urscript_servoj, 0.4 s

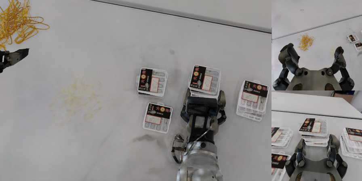R joints -87 -77 60 -81 -77 25 -7, 477 -137 30, 98 5 -22, 7 -100 7, 77. L joints 87 -75 -111 -118 58 -26 -64, 463 335 224, 79 -23 -56, -29 -96 -1, 120. Camera 191 -9 1031, 25 5 -97, 18 -98 0
servoj([-1.5188, -1.3505, 1.0456, -1.4088, -1.3468, 0.4326, -0.1287]) # right
rq_move(92) # right
servoj([1.5190, -1.3097, -1.9328, -2.0540, 1.0062, -0.4485, -1.1117]) # left
rq_move(0) # left

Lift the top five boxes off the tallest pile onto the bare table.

servoj([-1.5053, -1.3500, 1.0326, -1.3932, -1.3739, 0.4505, -0.0960]) # right
rq_move(43) # right
